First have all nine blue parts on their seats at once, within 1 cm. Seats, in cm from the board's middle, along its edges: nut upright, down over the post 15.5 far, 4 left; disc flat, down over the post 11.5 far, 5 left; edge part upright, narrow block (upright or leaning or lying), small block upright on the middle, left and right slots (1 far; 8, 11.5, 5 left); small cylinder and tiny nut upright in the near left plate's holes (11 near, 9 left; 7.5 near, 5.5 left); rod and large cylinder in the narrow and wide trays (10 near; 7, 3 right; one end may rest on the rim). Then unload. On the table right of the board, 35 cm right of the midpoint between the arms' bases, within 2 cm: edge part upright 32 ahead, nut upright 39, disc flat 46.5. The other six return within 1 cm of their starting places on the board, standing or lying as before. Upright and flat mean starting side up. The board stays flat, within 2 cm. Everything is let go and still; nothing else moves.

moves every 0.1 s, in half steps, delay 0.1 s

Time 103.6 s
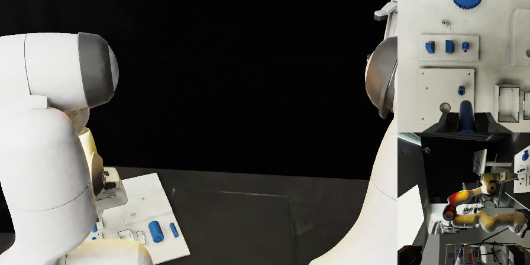C533 R591565442408510461509599504078e589554367 L427694433501600499593499537015e446553368

L470578450
L482560477
L489542493
L494526500
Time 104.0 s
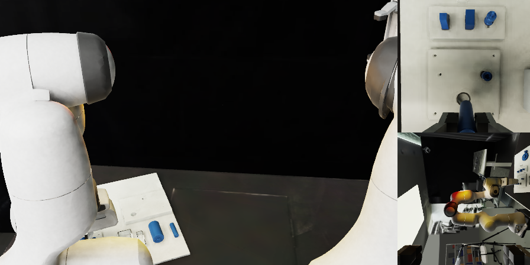C533 R591565442408510461509599504078e589554367 L423702424501600499593499536015e444555373

L492514505
L492510507
L492508503
L494508500
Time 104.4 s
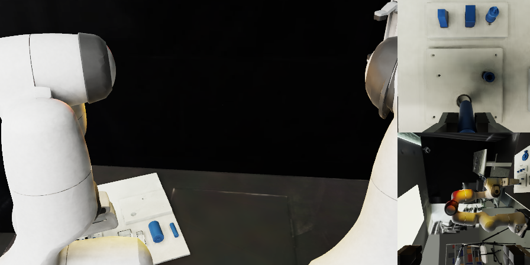C533 R591565442408510461509599504078e589554367 L422704424501600499594500535015e443556376

L498508500
L500504500
hold
hold
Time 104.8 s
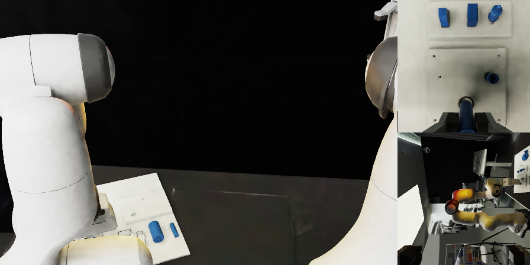C533 R591565442408510461509599504078e589554367 L422705424500600499594500535015e442556377

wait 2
L500500500e500500500
L500506500e496504506
L502508500500498498490e497504510
L500508500e497504510
L500508498
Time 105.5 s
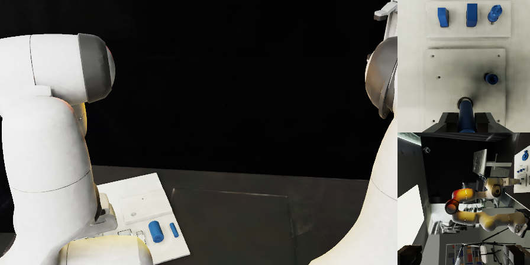C533 R591565442408510461509599504078e589554367 L422705424501600500593499536015e442556378

L498506500
L498504500
L498504500
hold
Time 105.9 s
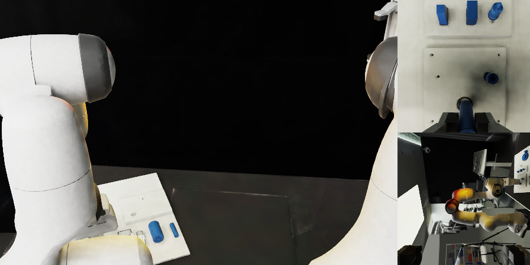C533 R591565442408510461509599504078e589554367 L422706424501600499593499536015e442557379

hold
hold
hold
hold
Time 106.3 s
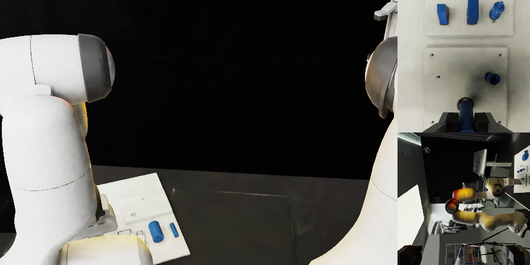C533 R591565442408510461509599504078e589554367 L422706424501600499593499536015e442557379

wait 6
L500502500
hold
L500504500
L500506500
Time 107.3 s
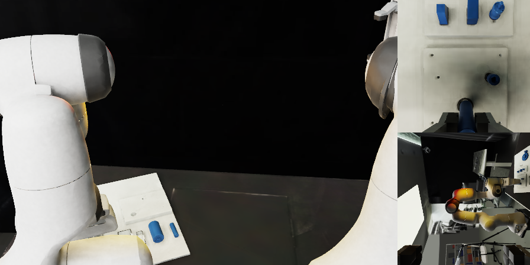C533 R591565442408510461509599504078e589554367 L422707424501600499593499536015e442557379

L498506500
L498508500
L498508500
L500510500
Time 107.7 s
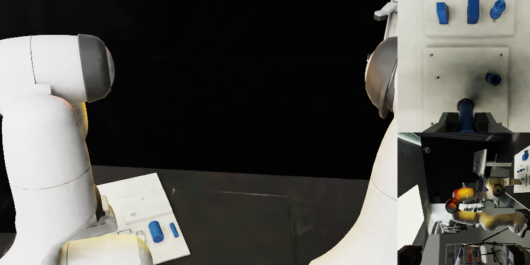C533 R591565442408510461509599504078e589554367 L422707424501600500593499536015e442558380

L500512500
L500512500
L500512502
L500508502
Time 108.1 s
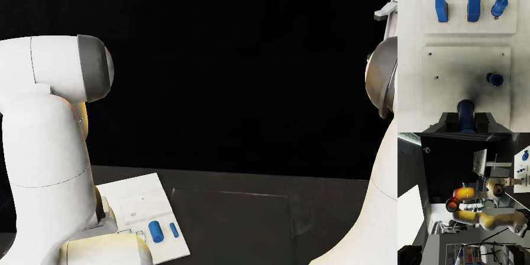C533 R591565442408510461509599504078e589554367 L422708424501600500593499536015e441558381

L500506502
hold
hold
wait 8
L500500500498500500535
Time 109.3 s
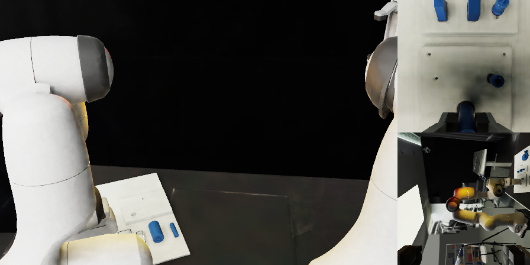C533 R591565442408510461509599504078e589554367 L422709424501600500593499536015e441559382

L500496500498500500535
L500480500498500500528
L500460500500500500507
L502432498
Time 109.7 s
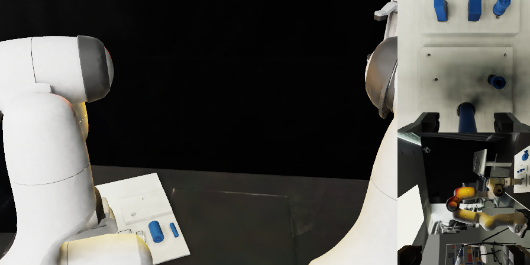C533 R591565442408510461509599504078e589554367 L421709424501600499593499536052e441559382

L506406498
L526406504
L551414508
L590434517
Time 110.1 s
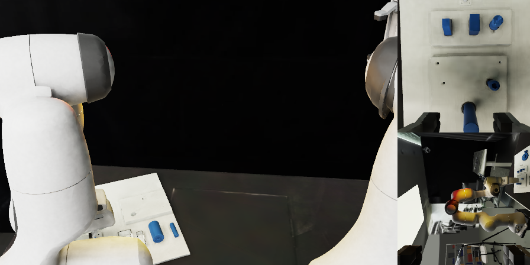C533 R591565442408510461509599504078e589554367 L421702427501600499594500534050e443556376

L618452523
L645468533
L660478542
L660488548500496502500
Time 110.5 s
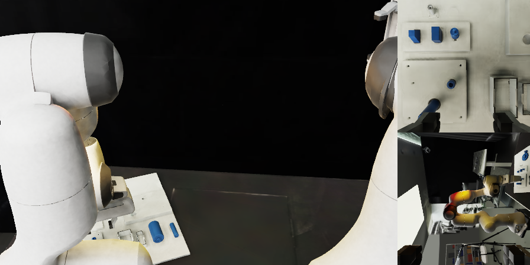C533 R591565442408510461509599504078e589554367 L436698433502600500594498535050e448553371

L655498554
L632516550498494504500
L612530545496496504500
L579538536496496504500
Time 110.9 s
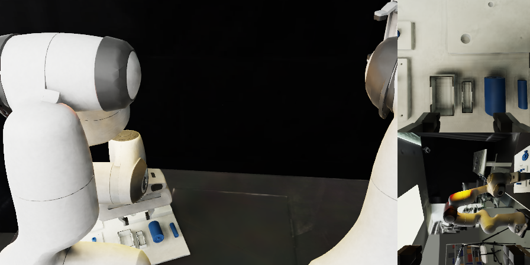C533 R591565442408510461509599504078e589554367 L460697441502600502594498535050e454555375

L556540528496496502500
L529526518
L513512509
L504498504502496504500
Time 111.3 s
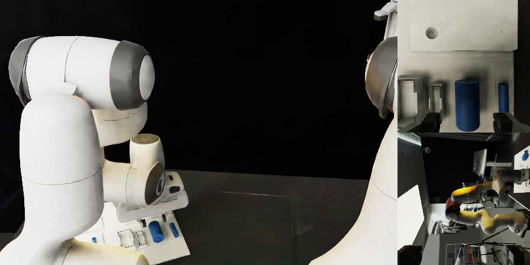C533 R591565442408510461509599504078e589554367 L469704445502600499594498535050e457559384

L502488500502496504500
L500484498502496504500
L500484498502496504500
L500484498502496504500
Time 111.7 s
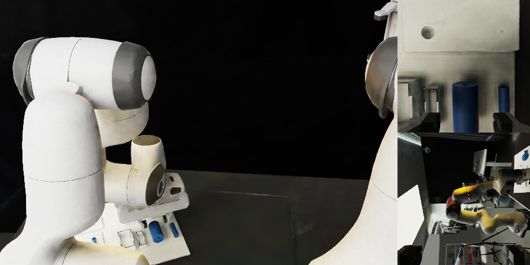C533 R591565442408510461509599504078e589554367 L469705445502600499594499535050e457560386

L498484496
L498484496
L496488494
L495492490
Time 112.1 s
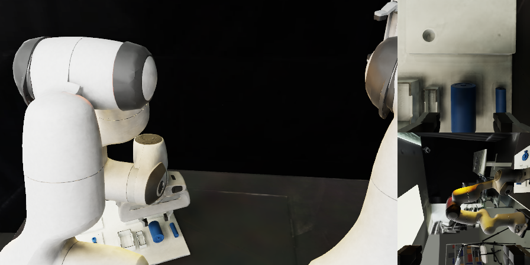C533 R591565442408510461509599504078e589554367 L470704446500600501593499536050e458560385

L495496488
L497500490
L500500494
hold
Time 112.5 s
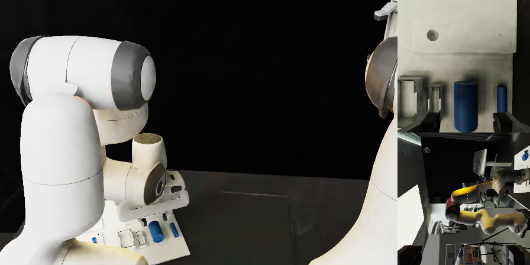C533 R591565442408510461509599504078e589554367 L469703445500600500593500536050e458559383

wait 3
L500512502
L502524502
L502536502
L502546502
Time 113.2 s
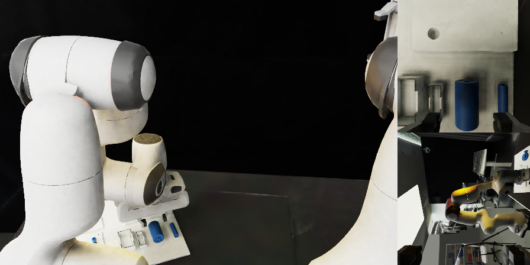C533 R591565442408510461509599504078e589554367 L469703445500600500593500536050e458559383

L502552504
L502554506
L503550508
L503544512
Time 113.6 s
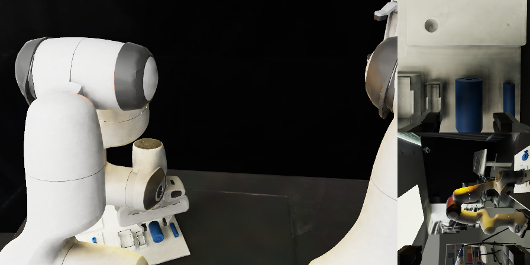C533 R591565442408510461509599504078e589554367 L469707443500600499593500536050e458560386

L501534514
L501528516
L501522518
L503522518
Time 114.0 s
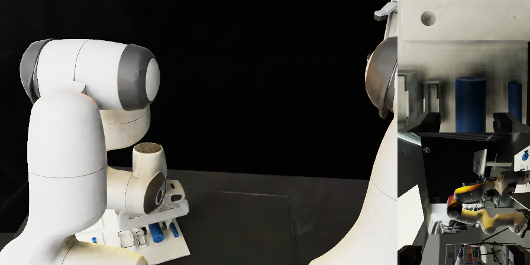C533 R591565442408510461509599504078e589554367 L469709443500600499593500536050e459562389

L503520516
L503522516
L501520514
L501518510
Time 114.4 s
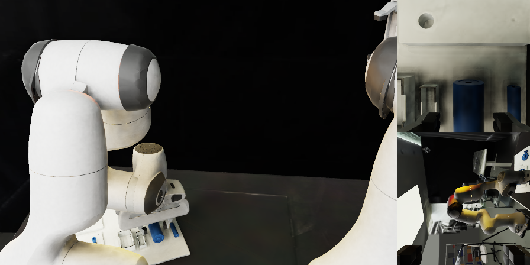C533 R591565442408510461509599504078e589554367 L469710444500600500593500536050e459563390

L500510506
hold
hold
L500492498
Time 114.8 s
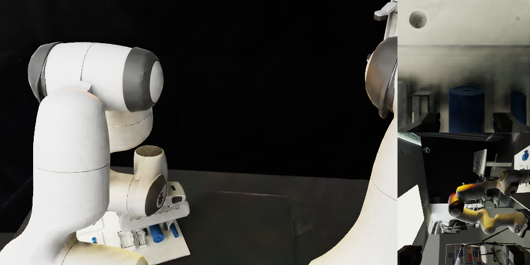C533 R591565442408510461509599504078e589554367 L469713445500600500593500536050e459565393

L500492498
L500492496
L500492496
L500492496
L500492496
L500492496
L500494496
L498496496
L498498494
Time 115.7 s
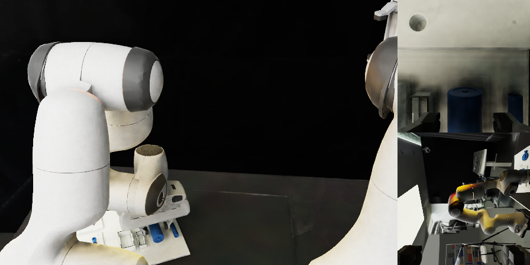C533 R591565442408510461509599504078e589554367 L469712446500600500593500536050e459564392

L498498494
L500500496
L500500498
hold
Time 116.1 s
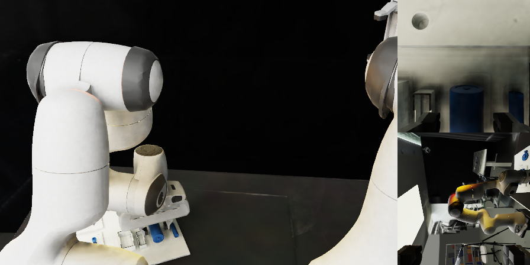C533 R591565442408510461509599504078e589554367 L469712445500600500593500536050e459564392

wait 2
L500500500500500500492
L500500500500500500492
L500500500500500500484
L500500500500500500484
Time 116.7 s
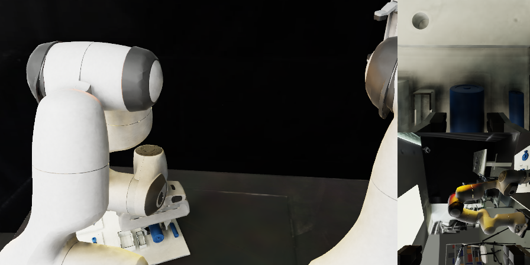C533 R591565442408510461509599504078e589554367 L469712445500600500593500536036e459564392

L500500500500500500484
L500500500500500500484
L500500500500500500492
L500500500500500500492
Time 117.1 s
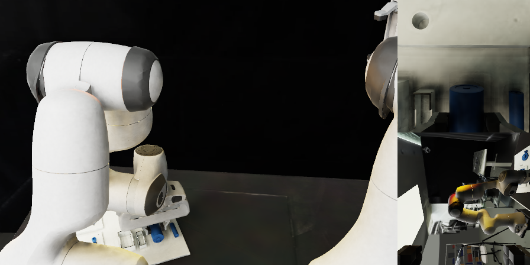C533 R591565442408510461509599504078e589554367 L469712445500600500593500536032e459564392

L500480500500500500492
L500460500
L494438496
L487420493
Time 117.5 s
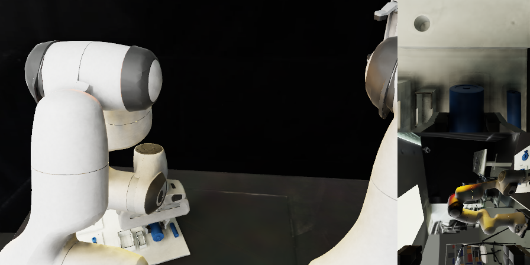C533 R591565442408510461509599504078e589554367 L469710445500600500593500536032e459563390

L450410478
L415406465
L388452457
L376498452
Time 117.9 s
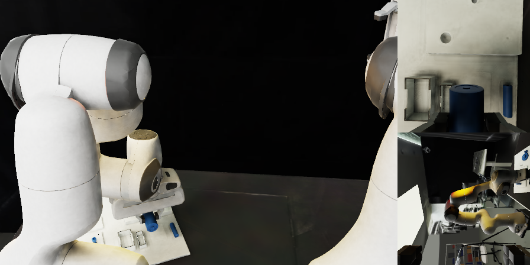C533 R591565442408510461509599504078e589554367 L463698444499600500593501538032e456556379

L405540459
L438564475
L471556492
L488544505
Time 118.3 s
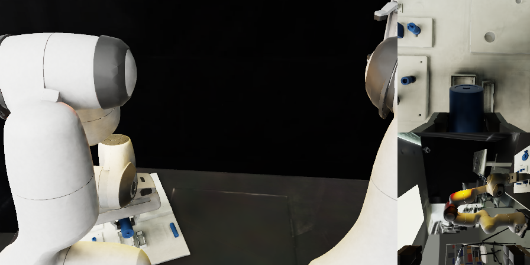C533 R591565442408510461509599504078e589554367 L449700437499600500593501538032e451555375

L495532510
L495522514
L495516516
L495514516
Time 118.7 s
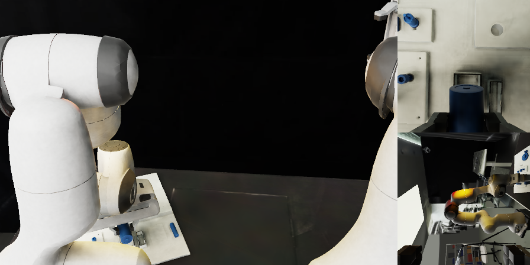C533 R591565442408510461509599504078e589554367 L449703436499600500593501538032e451556378

L497514514
L499514510
L499510508
L500506504
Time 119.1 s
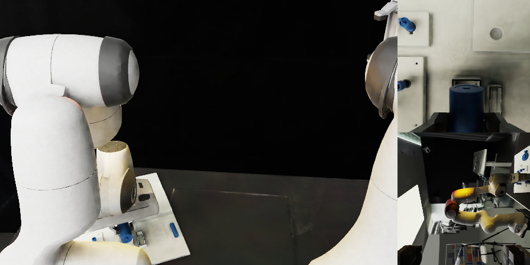C533 R591565442408510461509599504078e589554367 L448704437500600500593500537032e451557380

hold
hold
L500494498
L500494498
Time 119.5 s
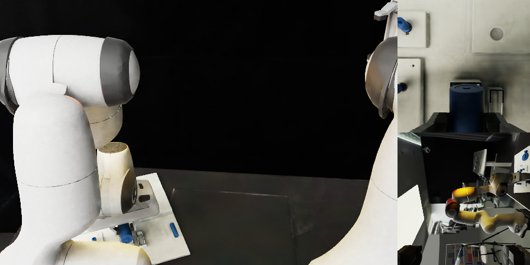C533 R591565442408510461509599504078e589554367 L448705438500600500593500536032e451558382

L500494498
L500494498
L500494498
L500494498
L500494498
L500498498e500498496
L500504496e500502502
L500508496e498504506
L500508494e498504506
L502508494
L502508494
L502508494
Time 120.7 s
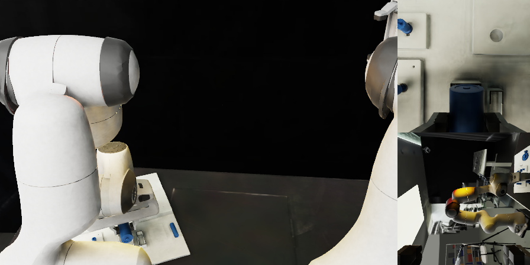C533 R591565442408510461509599504078e589554367 L448705438500600501593500537032e451558382

L502508494
L502508494
L500508494
L500508496
L500506498
L500506500
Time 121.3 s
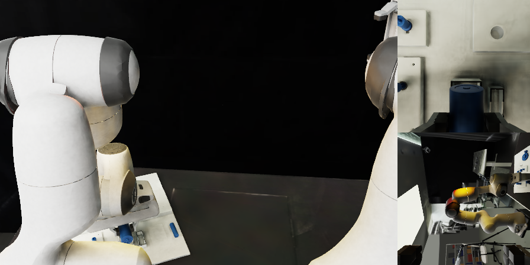C533 R591565442408510461509599504078e589554367 L448705437500600501593499536032e451558382

L500504500
hold
hold
hold
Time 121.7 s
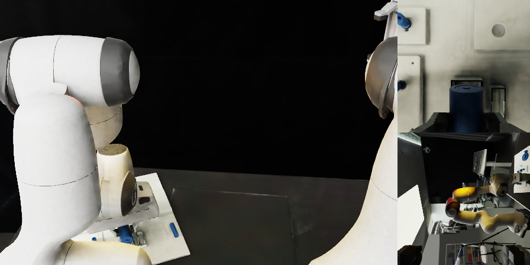C533 R591565442408510461509599504078e589554367 L448706437500600500593500536032e451558383

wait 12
L500502500
L500504500
L500504500
L500506500
L500508500
L500508502
L500510502
L500510502
L500512502
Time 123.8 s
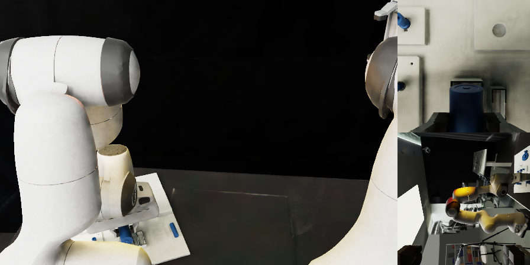C533 R591565442408510461509599504078e589554367 L448707437500600500593500536032e451559384

L500514504
L500514506
L498516506
L498516506
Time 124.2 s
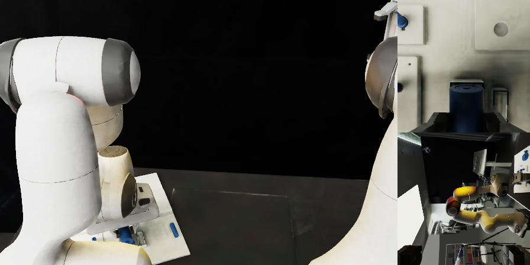C533 R591565442408510461509599504078e589554367 L448708437500600500593500536032e451560385

L500516504
L500516504
L500514504
L500512504
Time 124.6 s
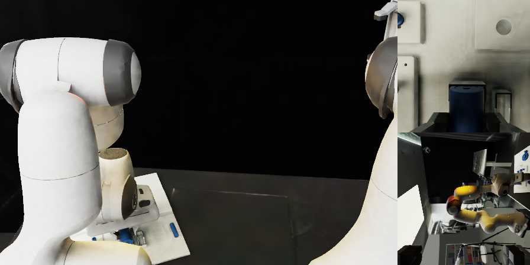C533 R591565442408510461509599504078e589554367 L448710437500600500593500536032e451561387

L500512504
L498510504
L498508504
L498506504
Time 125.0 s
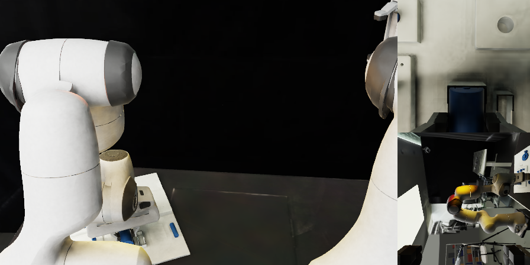C533 R591565442408510461509599504078e589554367 L448711438500600500593500536032e451561389

L498506504
L498504504
L498504504
L498502504
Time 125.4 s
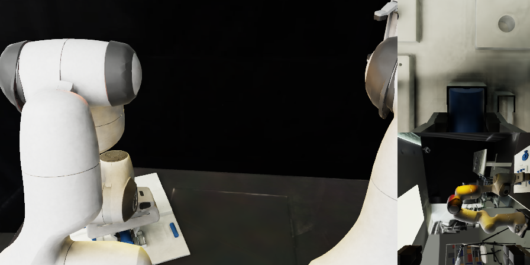C533 R591565442408510461509599504078e589554367 L448712438500600500593500536032e451562389

hold
hold
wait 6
L498496504502502500514
L498492504502502500514
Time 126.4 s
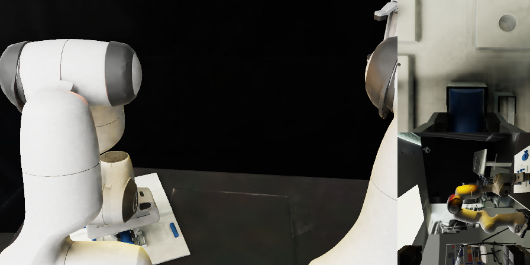C533 R591565442408510461509599504078e589554367 L448712438500600500593500536033e450562390

L500476502500502500511
L503462490
L506440479
L506416473
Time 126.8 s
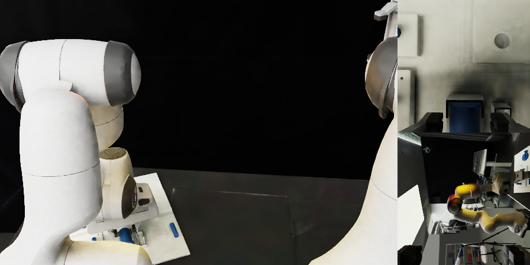C533 R591565442408510461509599504078e589554367 L447710441500600503593499536045e450561388

L524422478492502499500
L543436481488500497500
L575462488479500494500
L606484500471498490500
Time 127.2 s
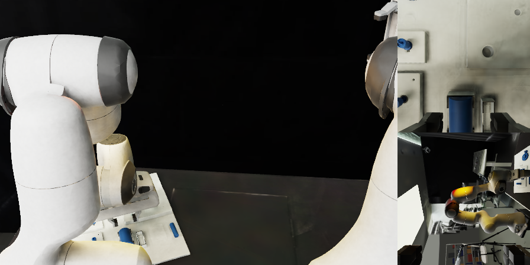C533 R591565442408510461509599504078e589554367 L449701443501600501594499535045e451557381

L636502515465496489500
L651516526461494489500
L643534527465494491500
L626550522469492492500
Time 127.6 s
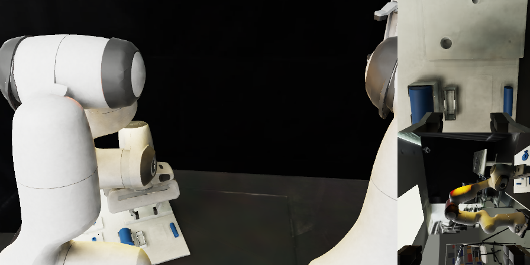C533 R591565442408510461509599504078e589554367 L466699448506599488594498534045e454558382

L595558511475492494500
L568556501482492497500
L543538491486494499500
L527520482488494501500
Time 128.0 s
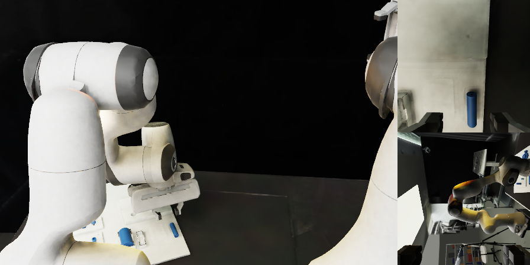C533 R591565442408510461509599504078e589554367 L478706454510598480594497535045e457564393

L520504478490494503500
L516496475492494503500
L516494473492494503500
L516494471492494503500
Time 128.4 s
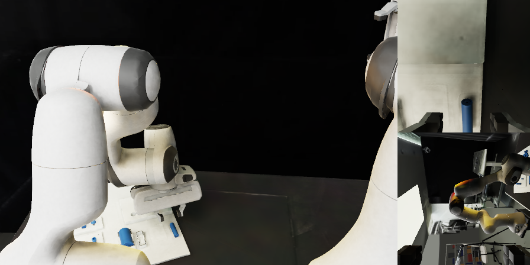C533 R591565442408510461509599504078e589554367 L480709454510597479594498535045e458567396

L514494475492494503500
L508492479496496502500
L499492486
L491492493
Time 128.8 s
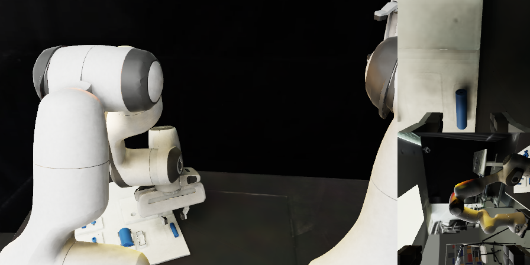C533 R591565442408510461509599504078e589554367 L483709452510597476593499537045e459566395

L489492493
L492492495
L498494496
hold
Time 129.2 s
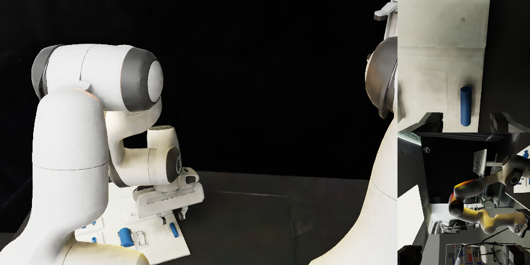C533 R591565442408510461509599504078e589554367 L481708451510597476592500538045e459566394

hold
L502504502
L502504502
L502504502
L502504502
L502504502
L500504502
L500504502
L500504502
L500514502
L500524502
L500534502
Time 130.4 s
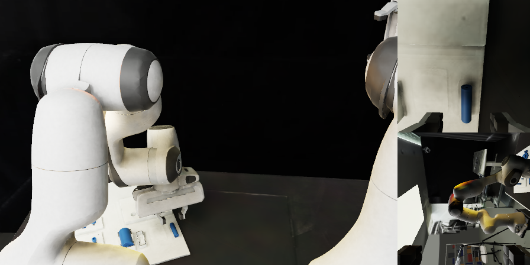C533 R591565442408510461509599504078e589554367 L481707451510597476593500538045e459565394

L502540504
L503542508
L503540510
L503532512
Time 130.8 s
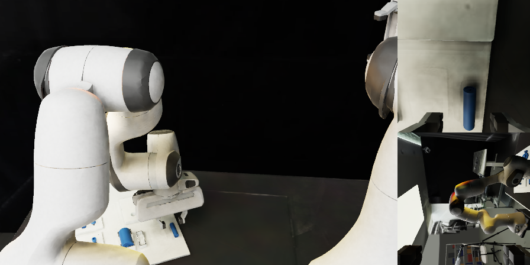C533 R591565442408510461509599504078e589554367 L481711449509596475592501538045e460567396

L503526514
L503520516
L503514516
L503512516
